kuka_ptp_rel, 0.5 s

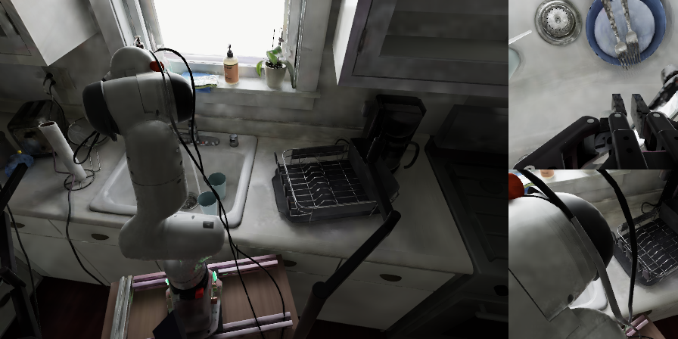R joints -8 14 21 -113 -9 128 51, 594 121 349, 4 -3 -100, 54 84 -1, 13. Camera -383 -137 1094, 69 -12 -72, -17 -98 0

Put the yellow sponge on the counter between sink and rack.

PTP_REL {A1 0.18, A2 1.02, A3 -2.58, A4 6.81, A5 -4.16, A6 -3.85, A7 7.23}
GRIP(83.1)
